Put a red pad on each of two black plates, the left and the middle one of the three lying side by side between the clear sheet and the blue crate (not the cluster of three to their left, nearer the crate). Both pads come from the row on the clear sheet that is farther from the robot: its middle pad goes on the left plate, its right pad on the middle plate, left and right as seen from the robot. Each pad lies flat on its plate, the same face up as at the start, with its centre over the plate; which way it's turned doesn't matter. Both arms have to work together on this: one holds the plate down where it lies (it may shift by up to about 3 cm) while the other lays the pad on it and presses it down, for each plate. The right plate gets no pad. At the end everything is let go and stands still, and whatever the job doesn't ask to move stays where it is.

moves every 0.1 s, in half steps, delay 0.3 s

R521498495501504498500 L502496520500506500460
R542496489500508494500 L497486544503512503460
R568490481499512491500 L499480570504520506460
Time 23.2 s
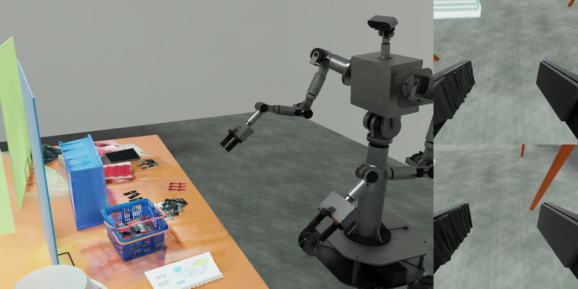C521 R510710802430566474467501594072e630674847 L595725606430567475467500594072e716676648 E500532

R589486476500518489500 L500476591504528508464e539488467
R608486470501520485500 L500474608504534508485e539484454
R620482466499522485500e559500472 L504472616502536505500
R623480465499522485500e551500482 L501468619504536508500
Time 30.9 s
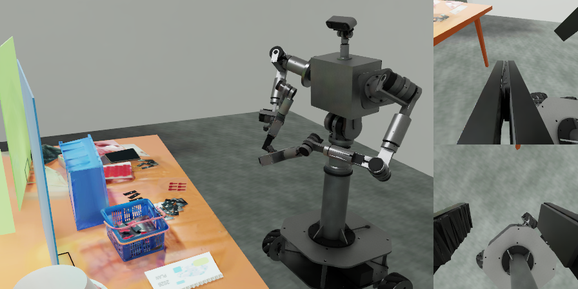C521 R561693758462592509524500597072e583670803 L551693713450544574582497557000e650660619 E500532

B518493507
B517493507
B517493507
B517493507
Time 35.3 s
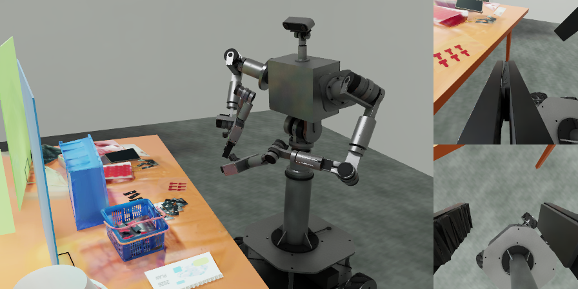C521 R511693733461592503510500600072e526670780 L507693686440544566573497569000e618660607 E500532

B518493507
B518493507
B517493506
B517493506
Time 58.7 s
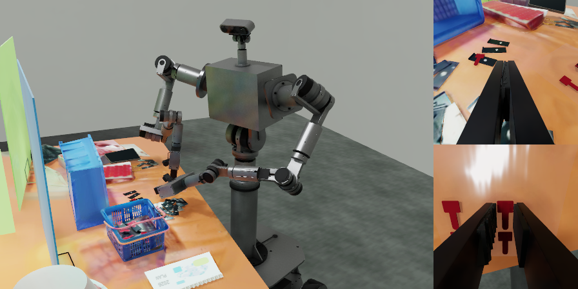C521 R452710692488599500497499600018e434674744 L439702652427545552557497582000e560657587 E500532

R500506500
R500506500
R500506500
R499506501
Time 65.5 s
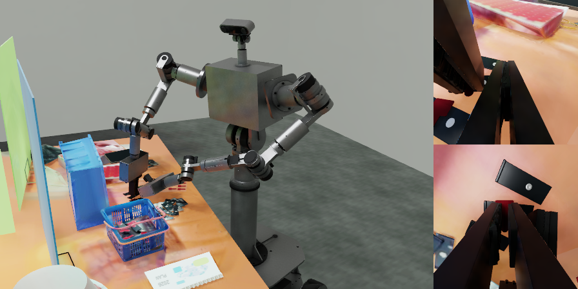C521 R412710661489599505542500591007e420662722 L416710669426544551556497583000e534651609 E500532

R499508501
R499506501
R499506501
R500506500
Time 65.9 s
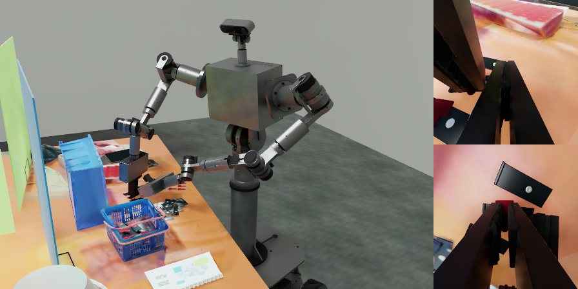C521 R412711661489599504542501591007e420662723 L416710669426544551556497583000e534651609 E500532

R500506500
R500508500e513504499
R501508501e513504499
R500500500
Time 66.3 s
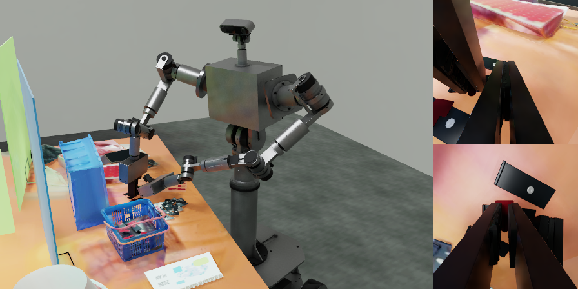C521 R411712661489599504542501591007e420663724 L416710669426544551556497583000e534651609 E500532

R500500500
R501500501
R501498501
hold
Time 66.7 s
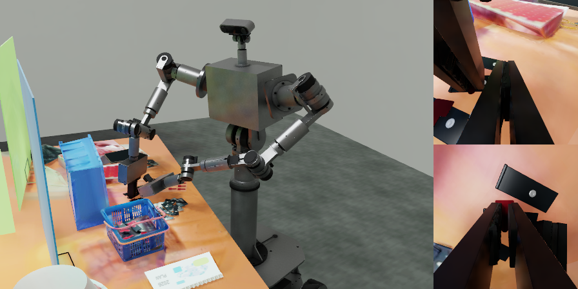C521 R411713661489599504543501590007e421663724 L416710669426544551556497583000e534651609 E500532

R500500500500500500505
R500500500500500500505
hold
hold
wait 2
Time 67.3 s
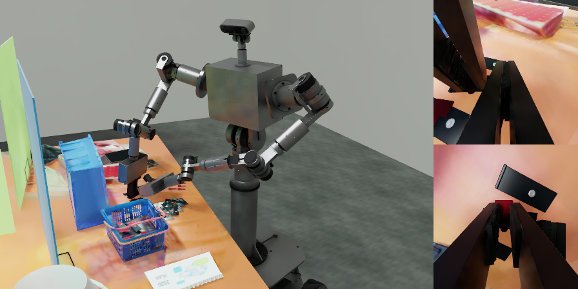C521 R411713661488599504543501590011e421663724 L416710669426544551556497583000e534651609 E500532

R500494500
R500490500
R501492499493500487500
R506494497490500474500
R501498501494500484500
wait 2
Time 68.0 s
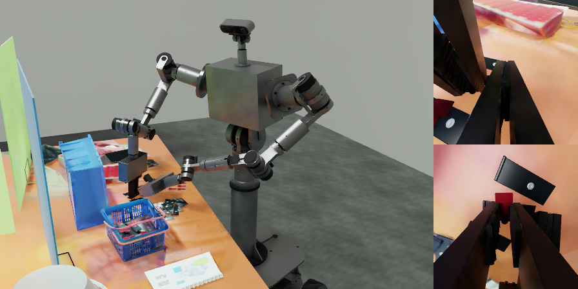C521 R412711661496600501542501591011e420663724 L416710669426544551556497583000e535651609 E500532

hold
hold
R499500501500500500488
R500502500500500500488
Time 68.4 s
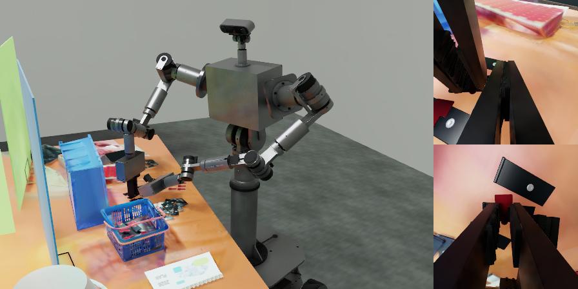C521 R412711661500600500542500591011e419663726 L416710669426544551556497583000e535651609 E500532

hold
hold
hold
R499504501
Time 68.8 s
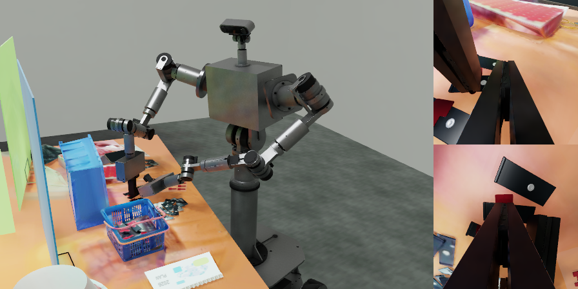C521 R412711661500600499542501591000e419663726 L416710669426544551556497583000e535651609 E500532

R500506500
R500506500
hold
R501504501
R500504500
hold
R500504500
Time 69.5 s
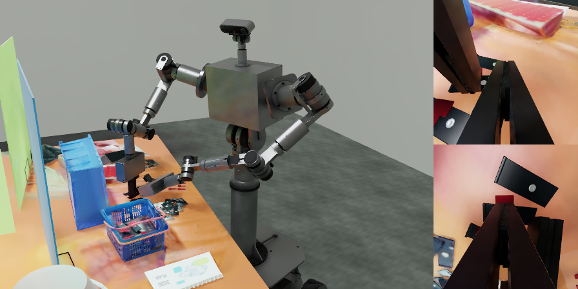C521 R412712661500600499542501591000e419664726 L416710669426544551556497583000e535651609 E500532

hold
hold
R500502500 L501502501
R500504500
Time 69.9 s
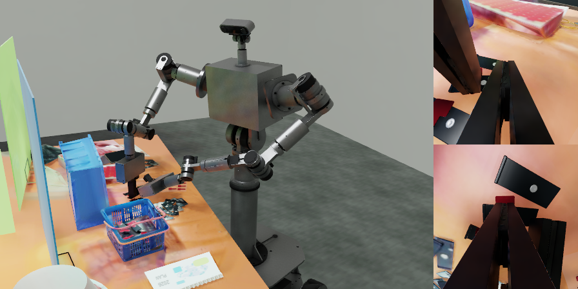C521 R412713661500600499542501591000e419664726 L416710669426544551556497583000e535651609 E500532

R499504501
R500504503
R501502501
hold
R500500500
R500488500 L500490500
R499478501 L500480500
R497470506 L522472485
R498464510 L539466469
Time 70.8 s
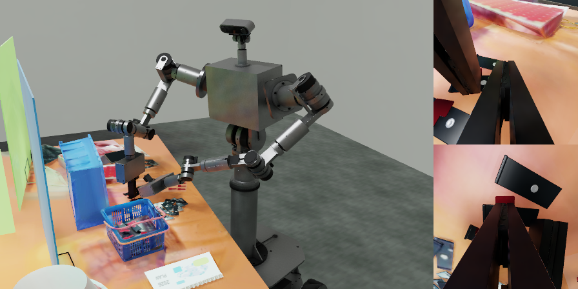C521 R412713661500600499542501591000e419664727 L416710670426544551556497583000e535651608 E500532

R498470507 L537478469
R498480504 L523482478
R499490501 L510490490
R500498500 L502498496
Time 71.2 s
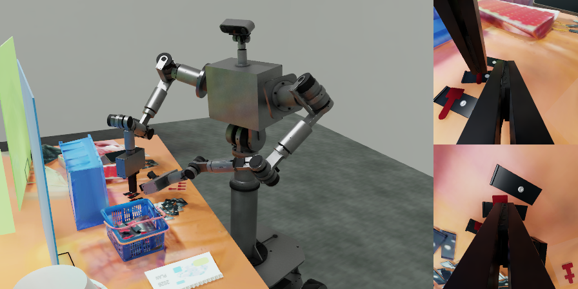C521 R412708663500600500542500591000e419663726 L421706667427545552557497582000e539652601 E500532

hold
hold
R498492504500502500540 L516492488499500501540
R498484510500502500540 L532486476500500500540
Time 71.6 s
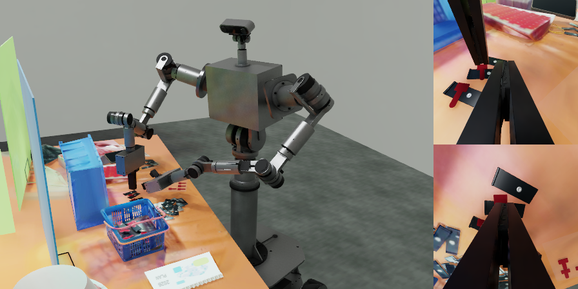C521 R412705663500600500542501591000e418663725 L424703665427544552556497582000e544655599 E500532

R497476517500500500540 L554478458500500500540
R495468521500500500532 L571470447500500500532
R495468521500500500516 L570472446500498500516
R495472518 L561474451
R495480513 L542482466
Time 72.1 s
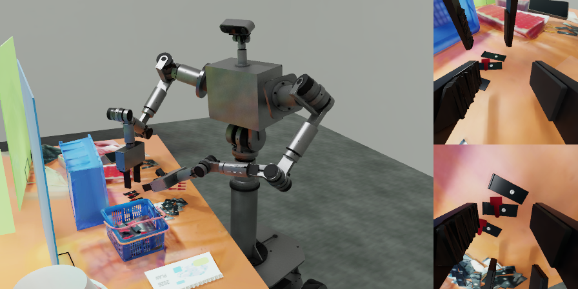C521 R411701666500600500542500591062e417662726 L432699659427544552557497582062e553657593 E500532

R497488508 L529490476
R498494504 L515494489
L504500496
hold
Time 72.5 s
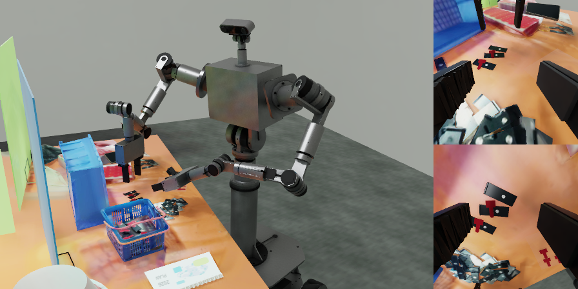C521 R411696670500600500543500590071e415662726 L443694651427544552557498582072e565658585 E500532

hold
hold
hold
hold
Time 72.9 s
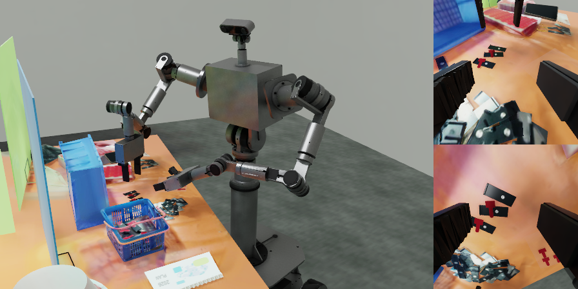C521 R410695670500600500543500590071e415662726 L445694650427544552557497582072e566658584 E500532

hold
hold
hold
hold
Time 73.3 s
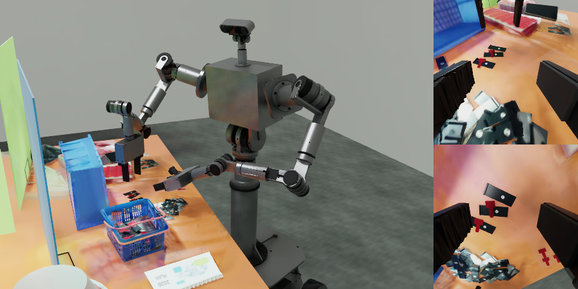C521 R410695670500600500543500590071e415662726 L445694650427544552557497582072e566658584 E500532

hold
hold
hold
hold
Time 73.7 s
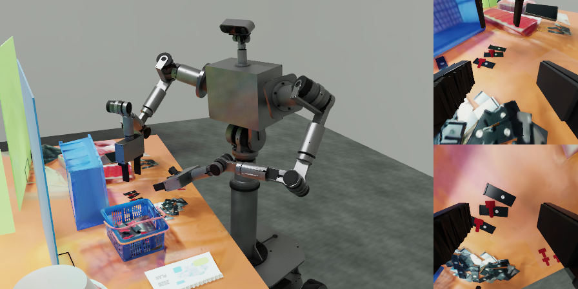C521 R410695670500600500543500590071e415662726 L445694650427544552557497582072e566658584 E500532

done
